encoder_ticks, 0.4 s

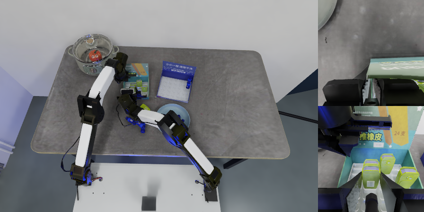R joints 51 146 105 17 45 16, 500 113 54, 94 5 -33, 6 -100 2, 31. L joints -15 146 140 -63 -6 -16, 561 172 59, 34 0 -94, 3 -100 1, 2. Camera -106 -33 981, 47 -1 -88, 2 -100 2
2632,3706,3237,2241,2559,2233,31,1880,3706,3644,1326,1979,1870,2

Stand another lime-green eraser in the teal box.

2630,3713,3238,2254,2561,2231,19,1880,3706,3644,1326,1979,1870,0
